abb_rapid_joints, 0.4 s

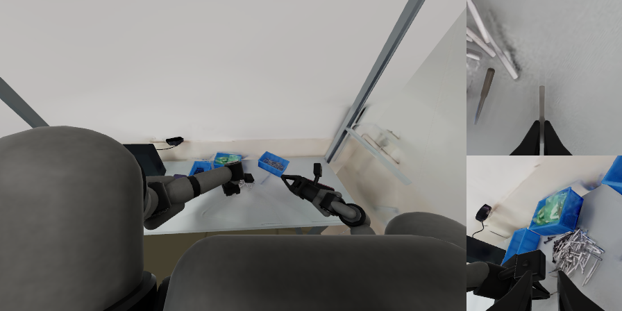R joints 36 29 15 -132 69 40 -16, 447 -146 167, 76 61 -22, 21 -56 -80, 16. L joints -27 19 -59 -83 -20 64 -49, 463 76 17, 1 1 -100, -95 -32 -1, 3. Torso joints 708. Base. Camera 65 59 686, 70 0 -71, 0 -100 0
T_ROB_R: MoveAbsJ [36.5,29.4,14.8,-132.4,69.0,39.5,-15.5], vmax, fine, tool0;
T_ROB_R: g_MoveTo 16.5;
T_ROB_L: MoveAbsJ [-27.2,18.7,-59.1,-82.7,-19.9,64.2,-48.5], vmax, fine, tool0;
T_ROB_L: g_MoveTo 2.6;
Set_torso [708.0];
Set_base [0.0,0.0,0.0];

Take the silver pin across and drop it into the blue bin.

T_ROB_R: g_MoveTo 17.3;
T_ROB_L: MoveAbsJ [-27.6,18.7,-59.4,-83.0,-19.9,64.5,-48.9], vmax, fine, tool0;
T_ROB_L: g_MoveTo 1.1;
